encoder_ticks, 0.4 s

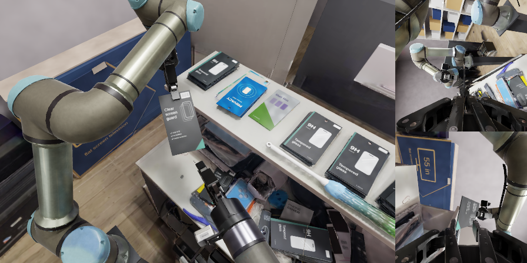R joints 109 -89 132 -209 -40 70, 347 176 380, 34 93 -14, -11 19 97, 35. L joints 107 -60 49 -16 -130 73, 452 392 422, -47 -81 -34, 17 30 -94, 3. Camera 151 -1 913, 42 41 -81, 70 -71 0
3287,1031,3549,-334,1591,2846,35,3260,1364,2610,1867,565,2879,3

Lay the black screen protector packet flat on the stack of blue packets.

3348,1072,3541,-426,1493,2944,35,3260,1364,2610,1867,565,2879,0
